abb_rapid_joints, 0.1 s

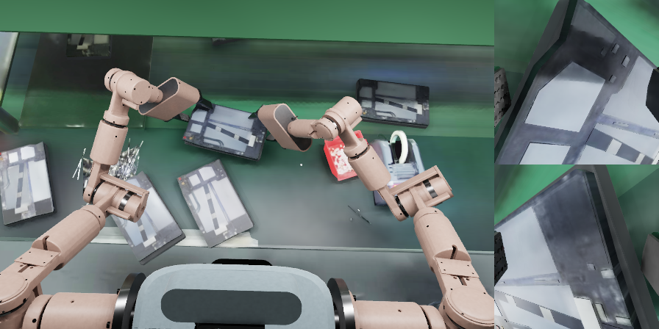R joints -43 82 50 -85 39 81 83, 547 -54 96, 39 43 -81, -51 -63 -58, 82. L joints -132 -102 107 -77 -25 96 -48, 593 147 97, 20 -49 -85, 27 -81 53, 82. Camera 46 -11 1159, 33 0 -94, 3 -100 1
T_ROB_R: MoveAbsJ [-43.4,82.3,50.4,-85.4,39.0,80.8,83.5], vmax, fine, tool0;
T_ROB_R: g_MoveTo 82.0;
T_ROB_L: MoveAbsJ [-131.7,-102.2,106.9,-76.7,-25.1,95.7,-47.9], vmax, fine, tool0;
T_ROB_L: g_MoveTo 82.0;

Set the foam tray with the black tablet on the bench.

T_ROB_R: MoveAbsJ [-46.0,75.8,50.2,-95.9,43.9,84.2,83.8], vmax, fine, tool0;
T_ROB_R: g_MoveTo 81.8;
T_ROB_L: MoveAbsJ [-128.9,-103.8,112.5,-81.7,-26.8,98.4,-49.7], vmax, fine, tool0;
T_ROB_L: g_MoveTo 81.7;
